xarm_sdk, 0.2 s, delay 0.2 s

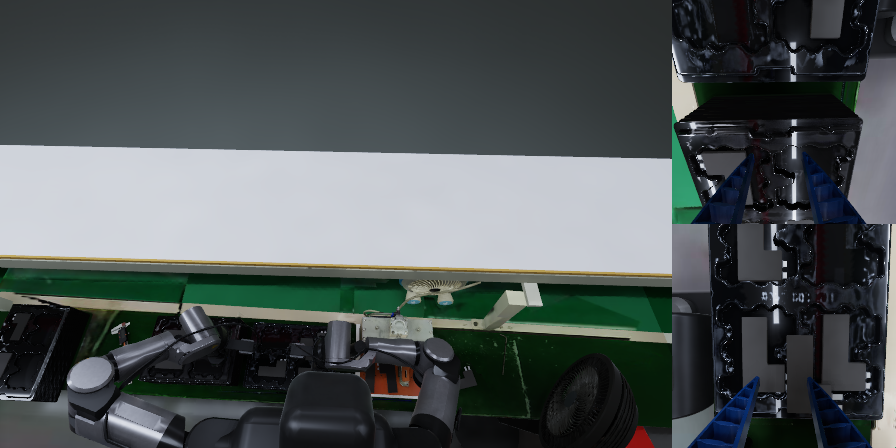R 247 34 144, -1 28 -96, 100 -1 -1, 43. L 258 343 160, 0 1 -100, -100 -1 0, 44. Camera 80 -49 1374, 49 3 -87, 6 -100 -1
right.set_servo_cartesian([247.4, 33.7, 143.7, -179.5, -16.3, 89.6])
right.set_gripper_position(362)
left.set_servo_cartesian([258.3, 343.4, 159.8, -179.8, 0.4, -89.5])
left.set_gripper_position(371)

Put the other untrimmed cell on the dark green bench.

right.set_servo_cartesian([260.6, 51.1, 126.5, -180.0, -14.9, 89.7])
right.set_gripper_position(374)
left.set_servo_cartesian([258.3, 343.3, 159.8, -179.8, 0.4, -89.6])
left.set_gripper_position(374)
